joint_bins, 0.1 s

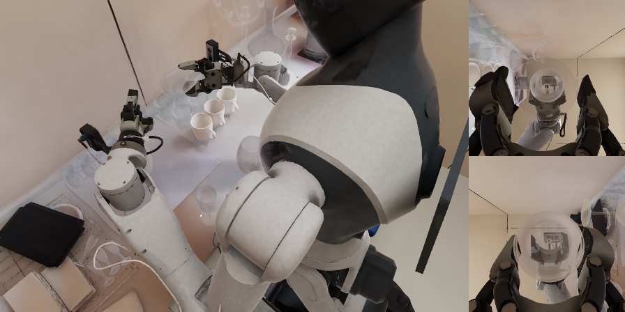R joints -75 -78 75 -126 15 38 20, 460 -23 338, 73 68 0, 1 0 -100, 71. L joints 79 -69 -93 -121 -26 30 -37, 468 133 339, 69 -73 0, 0 0 100, 76. Camera -59 395 815, 38 -48 -79, -79 -62 0

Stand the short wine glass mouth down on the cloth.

128 128 128 128 128 128 128 121 128 128 128 128 128 128 128 106
